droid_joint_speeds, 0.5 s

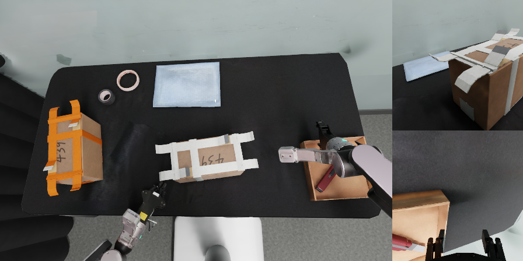R joints 51 63 -65 -101 -26 28 57, 494 -340 95, 49 -9 -87, 87 19 46, 58. L joints 38 52 22 -115 -23 -15 13, 334 183 44, 87 -42 -27, -45 -89 -6, 6. Camera 288 -4 863, 28 9 -96, 2 -100 -8

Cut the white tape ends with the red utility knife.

[0.08, 0.22, -0.25, 0.07, -0.26, -1.28, 0.22, 0.25, -0.16, -0.16, 0.18, 0.06, -0.44, 0.03, -0.41, 1.00]
